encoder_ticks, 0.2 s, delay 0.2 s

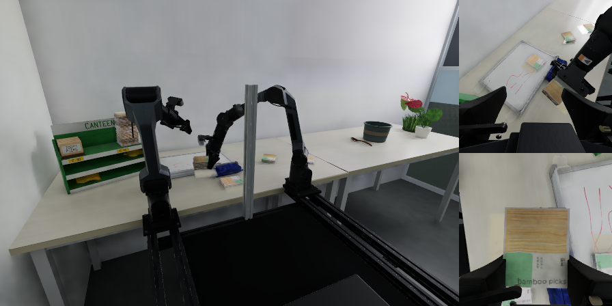R joints 47 109 -69 22 38 -50, 245 38 85, 5 35 -94, 99 -17 -1, 69. L joints -6 74 -53 -46 51 71, 293 151 255, 44 -57 -70, -83 -56 -7, 99. Camera -714 328 519, 86 -36 -36, -38 -93 1
2585,3286,1267,2297,2486,1477,69,1984,2892,1441,1529,2626,2853,99

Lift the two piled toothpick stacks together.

2349,3075,1455,2425,2588,1127,58,1855,3067,1367,1494,2741,3064,100
